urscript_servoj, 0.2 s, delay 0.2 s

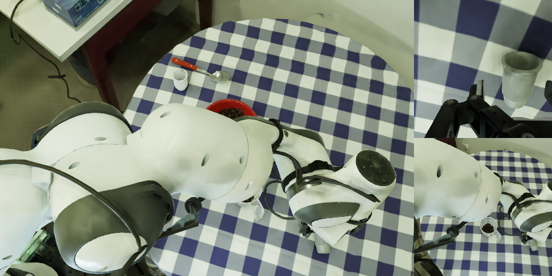R joints 2 57 -29 -87 16 135 101, 623 -289 42, -12 -17 -98, 80 -60 1, 74. Camera 346 -188 928, 21 29 -93, 80 -60 0
servoj([0.0366, 0.9887, -0.5049, -1.5228, 0.2729, 2.3547, 1.7658])
rq_move(41)

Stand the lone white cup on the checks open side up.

servoj([0.1469, 1.2705, -0.6491, -1.1814, 0.0857, 2.0596, 2.0100])
rq_move(40)
